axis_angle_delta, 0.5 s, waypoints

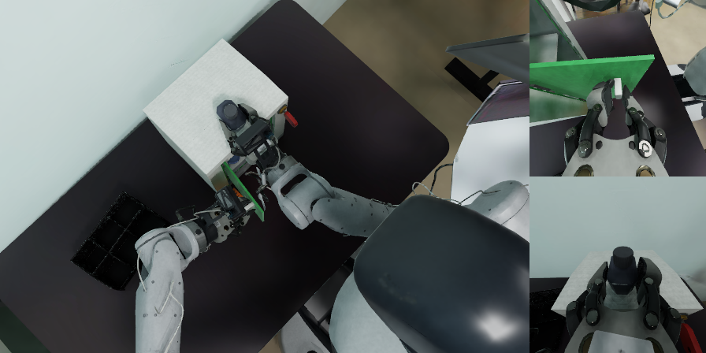R 532 -48 372, 100 -6 1, -6 -100 -1, 47. L 382 56 210, -17 -85 -50, -98 20 0, 12. Camera 253 126 1334, 14 -13 -98, -70 -71 0

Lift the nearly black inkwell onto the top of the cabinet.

right position: -0.1 0.0 -1.2; rotation: -0.41 0.90 -0.13 0.3; gripper: 0.2
left position: 0.0 0.0 0.0; gripper: 0.0
